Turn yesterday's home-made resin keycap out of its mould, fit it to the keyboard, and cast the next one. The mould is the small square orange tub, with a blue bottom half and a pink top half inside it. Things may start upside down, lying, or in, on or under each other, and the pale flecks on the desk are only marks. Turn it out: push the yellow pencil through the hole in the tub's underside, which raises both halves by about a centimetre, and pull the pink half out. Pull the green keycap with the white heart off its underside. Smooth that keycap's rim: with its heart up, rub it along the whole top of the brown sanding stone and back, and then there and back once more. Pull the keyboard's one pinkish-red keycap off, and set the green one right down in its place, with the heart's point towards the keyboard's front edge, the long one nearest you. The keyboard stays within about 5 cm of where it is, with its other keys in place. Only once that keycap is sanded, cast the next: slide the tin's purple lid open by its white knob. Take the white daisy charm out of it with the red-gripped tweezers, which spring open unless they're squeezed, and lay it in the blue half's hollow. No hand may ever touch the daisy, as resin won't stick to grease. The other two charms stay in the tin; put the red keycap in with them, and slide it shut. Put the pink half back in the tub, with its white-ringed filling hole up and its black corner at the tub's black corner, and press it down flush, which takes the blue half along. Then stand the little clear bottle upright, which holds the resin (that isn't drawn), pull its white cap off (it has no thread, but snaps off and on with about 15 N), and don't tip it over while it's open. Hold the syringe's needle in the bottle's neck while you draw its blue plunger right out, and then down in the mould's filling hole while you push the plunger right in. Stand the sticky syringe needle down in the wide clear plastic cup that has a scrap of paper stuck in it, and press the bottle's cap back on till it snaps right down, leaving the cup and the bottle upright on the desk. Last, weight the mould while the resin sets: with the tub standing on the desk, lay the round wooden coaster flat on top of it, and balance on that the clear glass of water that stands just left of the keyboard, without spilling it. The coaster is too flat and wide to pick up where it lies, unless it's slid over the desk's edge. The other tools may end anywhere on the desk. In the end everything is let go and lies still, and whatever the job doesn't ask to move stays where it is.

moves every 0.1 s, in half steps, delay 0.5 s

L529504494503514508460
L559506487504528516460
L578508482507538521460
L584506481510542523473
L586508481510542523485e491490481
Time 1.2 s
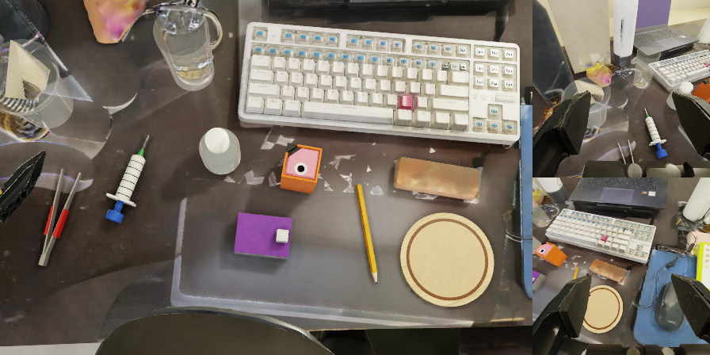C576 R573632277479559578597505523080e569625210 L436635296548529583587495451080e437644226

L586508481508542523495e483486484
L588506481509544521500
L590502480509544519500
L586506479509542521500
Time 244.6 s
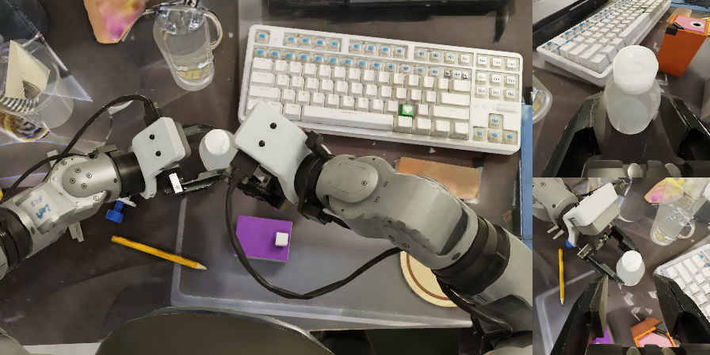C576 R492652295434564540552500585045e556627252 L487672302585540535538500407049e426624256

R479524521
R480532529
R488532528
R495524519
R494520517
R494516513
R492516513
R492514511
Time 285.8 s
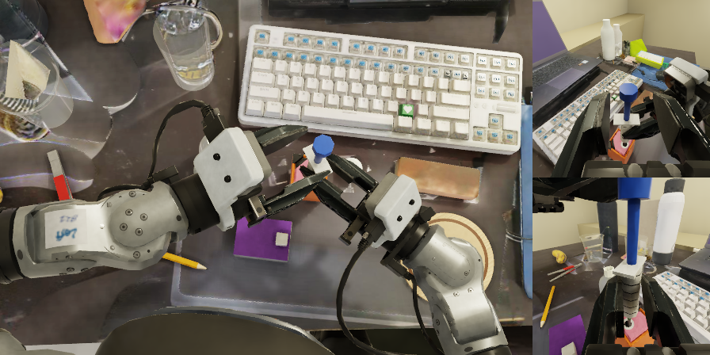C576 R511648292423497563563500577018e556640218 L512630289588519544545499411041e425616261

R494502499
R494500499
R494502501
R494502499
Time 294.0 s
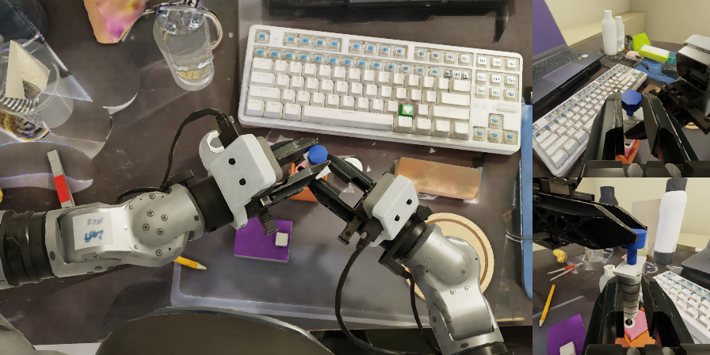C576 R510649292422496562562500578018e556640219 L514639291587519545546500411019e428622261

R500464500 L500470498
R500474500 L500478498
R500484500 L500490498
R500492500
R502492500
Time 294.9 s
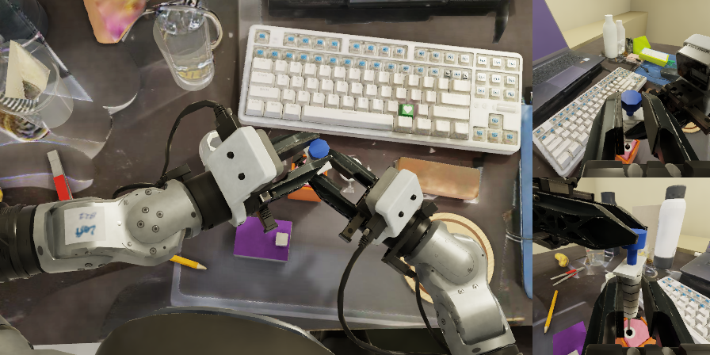C576 R510644292422497562562501578018e558638218 L514634291587520546547500412019e427619262

R502492500
R502492500
R502494502
R502494502
R502494502
R502494502
R502494502
R502494502
R502494502
R502494502
R500496502
R500496502
R500496500
hold
R500496500
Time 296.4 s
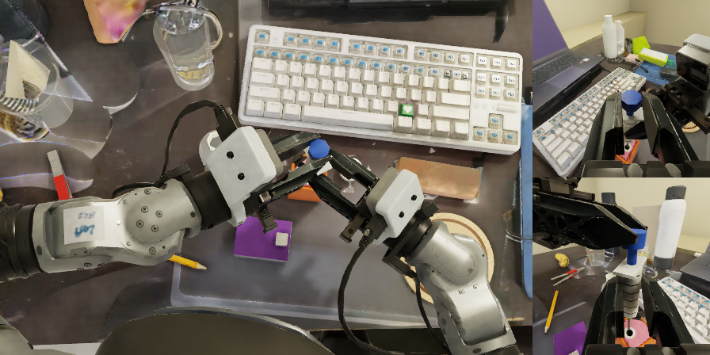C576 R510644292422497562562500578018e558638218 L514633291587520545546500411019e427619262

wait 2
R500496502500500502525
R500496502500500502525
R500500502500500500520
R502510502 L500494502
R502514502494502499500 L503490504
R502514502494502499500 L501492504
R502516502493502497500 L502492502
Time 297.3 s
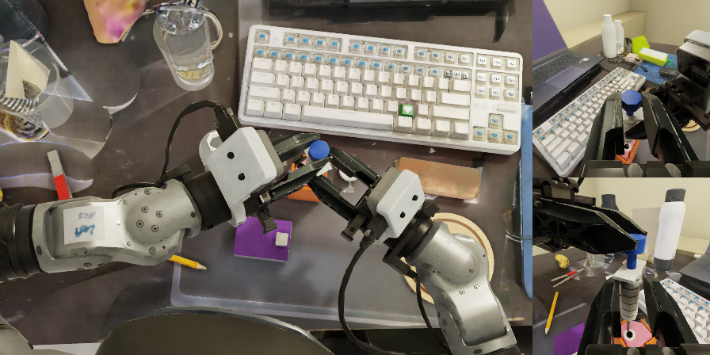C576 R510642292422495562562500578030e558638218 L514634291587521545546500411019e427619262

R502516500493502497500 L501492504
R502516500493502497500 L501492504
R528522484493500495500 L501492504
R554528468491500491500 L501492504
R565528462491502491500 L501492504
R556538479483500482500 L501492504
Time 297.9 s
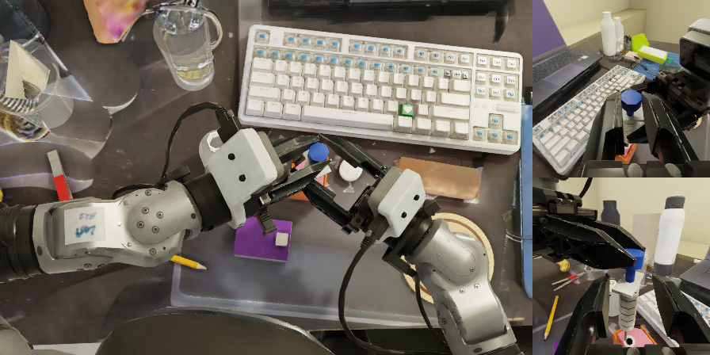C576 R510641292421493561562499579041e558638218 L514634290587522545546500411019e427619262

R546548497478498473500 L501492504
R540558508473498468500 L491464509502496498490
R534558511473500470500 L484436515501492496490
R532556509476502473500 L480428513499492496490
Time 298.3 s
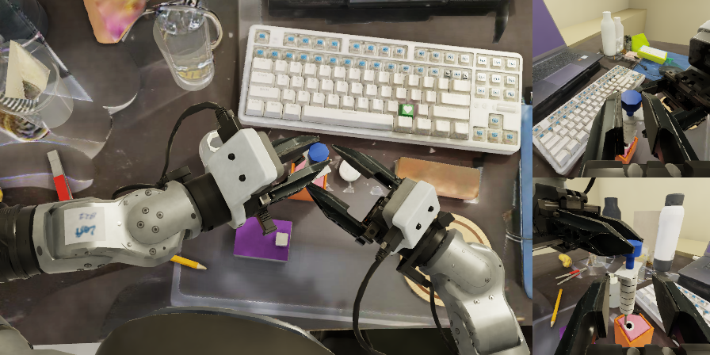C576 R514642288421496561561499579041e560636215 L514634290587522545546500411019e427619262

R532558509476502473500 L465452522497484494490
R532560509474502474500 L445472535497476494490
R532560509474502474500 L439480540498474490490
R534560509473502472500 L435476540499474492490
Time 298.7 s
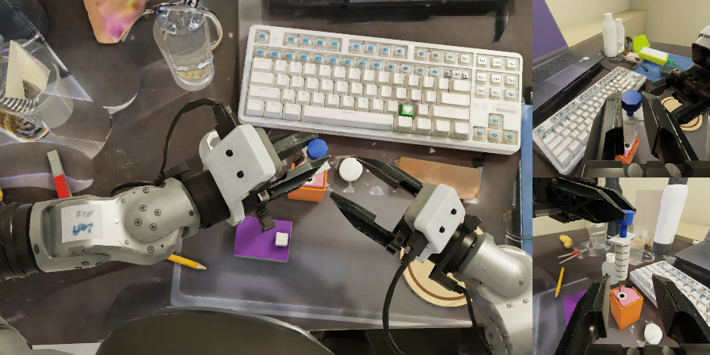C576 R520646287419511558558497581041e565632215 L513631292586521546547500412019e427617262

R536560509475502471500 L435474540499474492490
R538558508475502471500 L432476543499474494490
R540558508475504471500 L433476538499474492490
R542558508475504469500 L427476539499472494490
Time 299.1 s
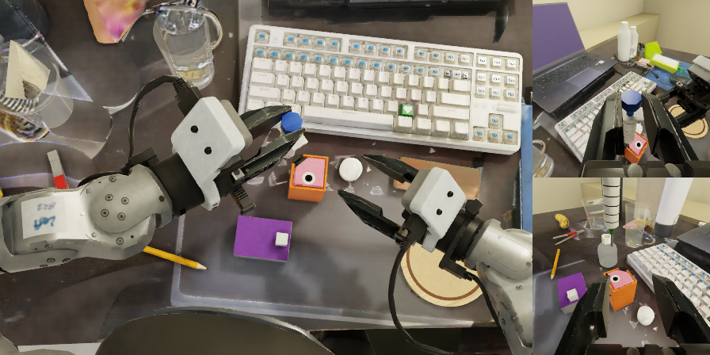C576 R523652289420526555556497583041e568629218 L505625296581521555556498417019e422610259

R542556508475504469500 L425478538499472496490
R544556508475504469500 L423480538500474498490
R546558507475504469500 L423484536500474498490
R546556507477504471500 L419486537500472500490
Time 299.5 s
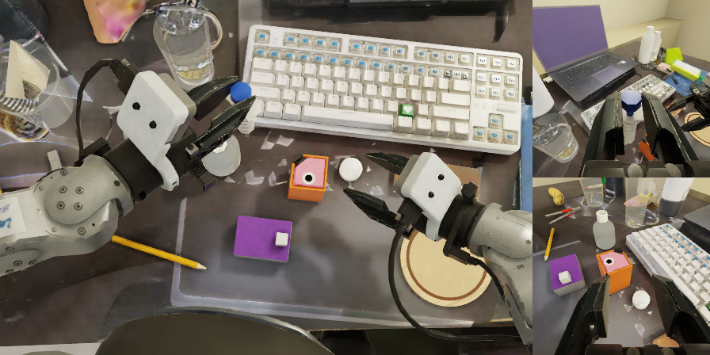C576 R525657290423541549553497585041e569627223 L493622303572520566568495427019e418603252

R541544502483506478500 L416492533500472500490
R533530501488508486500 L412498532500472500490
R526520500493508491500 L413500529500472500490
R527516502495508493500 L411502528500472502490
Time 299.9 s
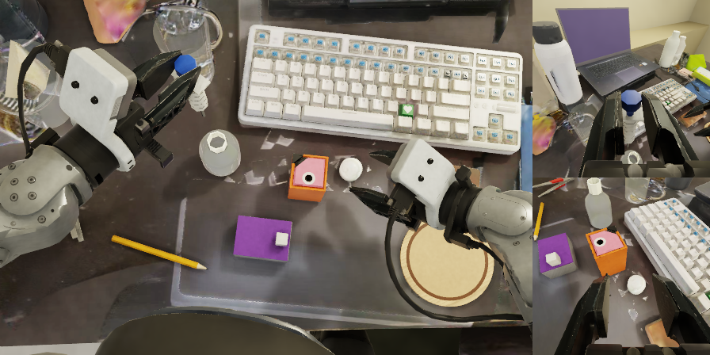C576 R527663292428555543551498586041e570626227 L482620307563520575578493437019e417595247

R525514502495508493500 L409504526501472504490
R525514502495508493500 L407504526501474504490
R525514502495508493500 L407506524501474506490
R525514502495508495500 L404508521501474506490
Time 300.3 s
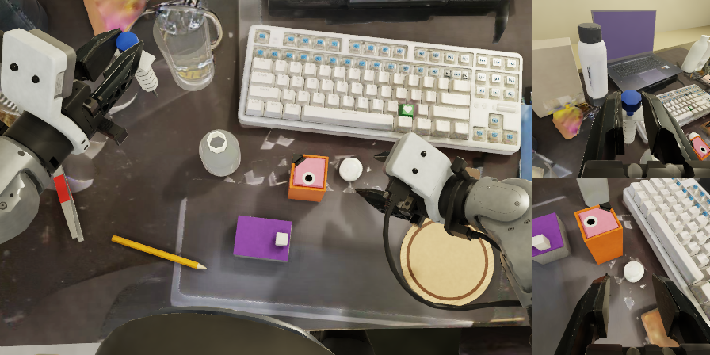C576 R530667292433564538549499587041e570625231 L469618313551521584586493450019e418588242

R525514502495508495500 L410508518503474508490
R521512503497506494500 L431504512503480506490
R519510503497506494500 L443502511503484506490
R519510503497506496500 L447504510501486504490
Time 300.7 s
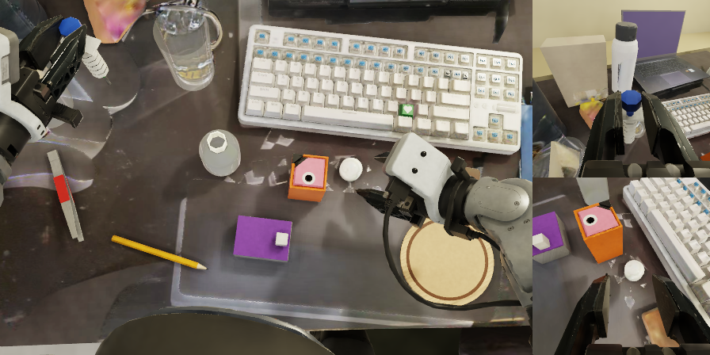C576 R530668292434565537549500587041e570625231 L454619317536522591593494464019e419585240

R518508501497506496500 L447502510503486506490
R519508503497506496500 L453502507503488506490
R517508504497506496500 L460502506501490504490
R517508504497504496500 L466500505501492504490
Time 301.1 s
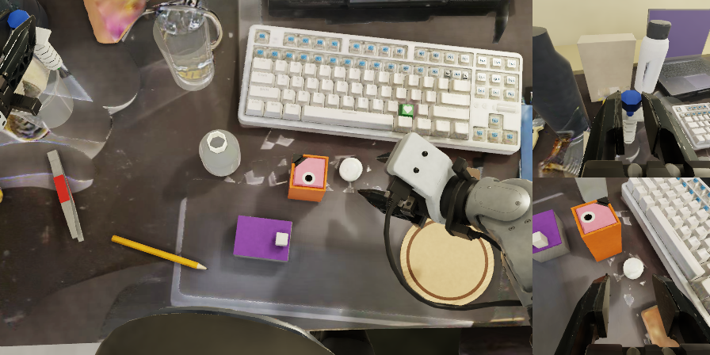C576 R530668292434566537550500587041e570625231 L443620320526522594597496475019e419584240

R517508504497506496500 L468502505501492504490
R517508504497506496500 L468504505501492504490
R517508504497506496500 L468502505501492504490
R516508502497504494500 L470500505503492504490
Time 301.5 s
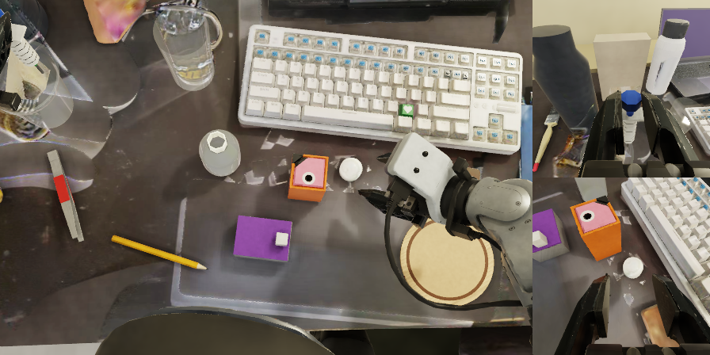C576 R531668292435566537550500587041e570625231 L436621321519521596598497481019e419585240

R516508502497504494500 L476498502503494504490e495508493
R517508504497504496500 L480498501501494504490e495508493
R515508504497504496500 L484502500499496504490
R515508504497504496500 L483520494493496507490
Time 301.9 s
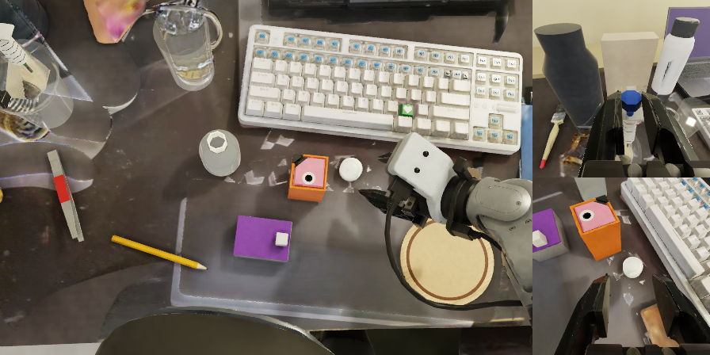C576 R531669292435566537550500587041e570625231 L433622321517521596599498483019e419585240

R514508502497506496500 L486506498499498504490
R514508502497506496500 L488500500
R514508502497506496500 L488498502
R514508502497504496500 L488498502
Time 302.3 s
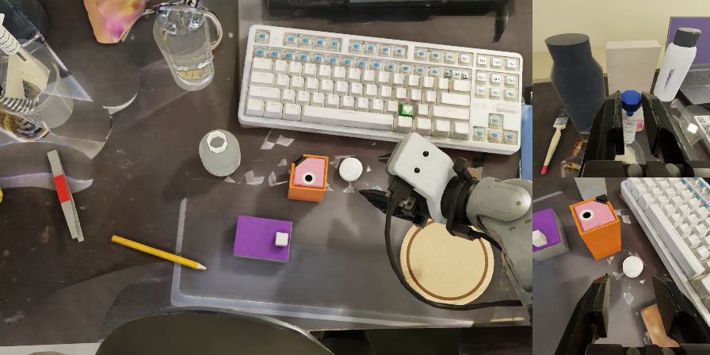C576 R531669292435566537550501587041e570625231 L431620322515519597599497485019e418586240

R514508502497504496500 L488498502
R514508502497504496500 L488496502
R514508502499506496500 L488496502
R514508502499506496500 L488498502
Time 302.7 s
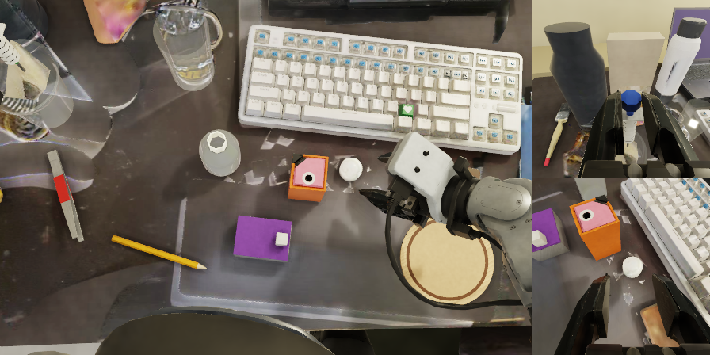C576 R531669292435566537550501587041e570625231 L431622322515521597599498485019e418586240

R514506502497504496500 L488498502
R512504502 L488496502
R513504504 L488496502
R515506504 L488496502
R514506502499504496500 L488496502
R514508502499504496500 L488496502
R514508502497504496500 L488496502
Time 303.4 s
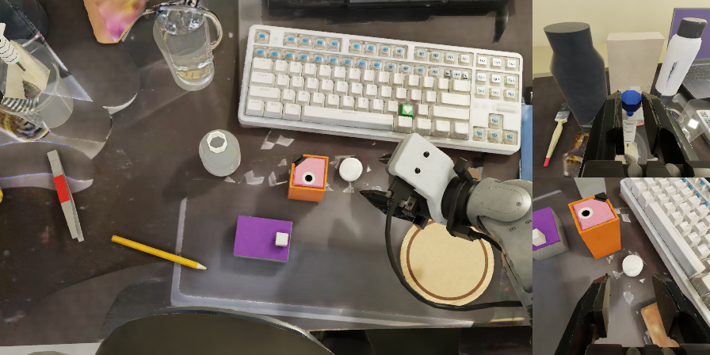C576 R531669292435566537551501586041e570625231 L431622322515521597599498485019e418586240

R514506502497504496500 L492498499
R514508502497506496500 L494498499
R514508502497506496500 L496498501
R514508502497506496500
R514508502497504496500
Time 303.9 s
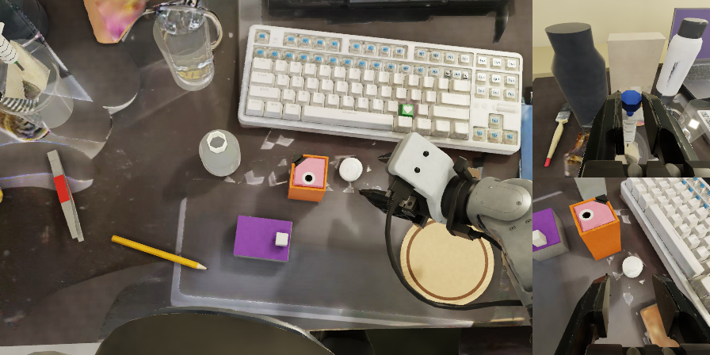C576 R531669292435566537550500587041e570625231 L430622322515521597599498486019e418586240

R514506502497504496500
R514506502497504496500
R509512507497504496500 L501528504
R503520510499504496500 L502558510
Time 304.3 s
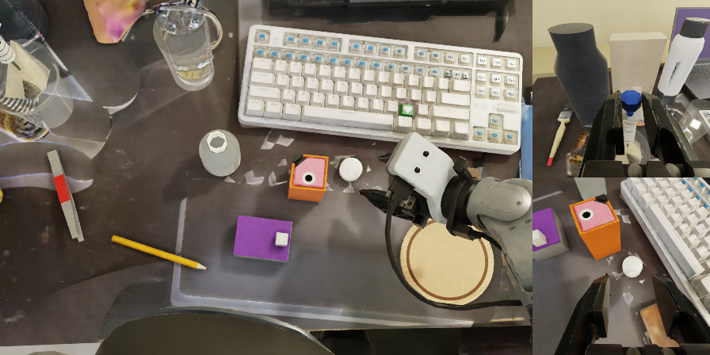C576 R531669292435566537550500587041e570625231 L429622322514521597599499486019e418587240

R504522512497506496500 L500560510
R504524512497506494500 L495562505
R504522512497506494500 L494566501
R503524510497506496500 L498566500
R507524509497506496500 L494552499
R505522509497504496500 L498546498
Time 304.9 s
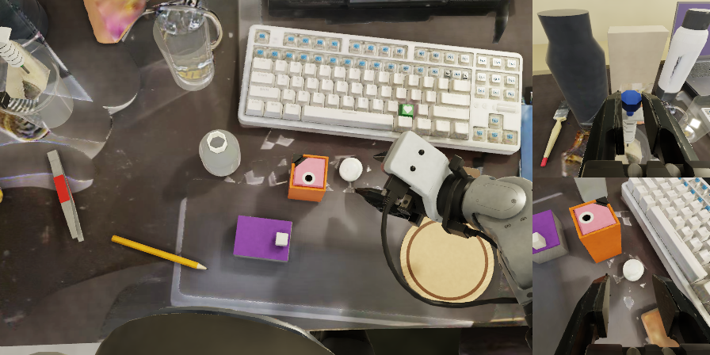C576 R530669293434566537550501587041e569626231 L430627323515521597599498486019e417589242

R505518509497504494500 L498544498
R509516507497504494500 L498526498
R509518507497504496500 L500522498
R507518507497506496500 L502522498
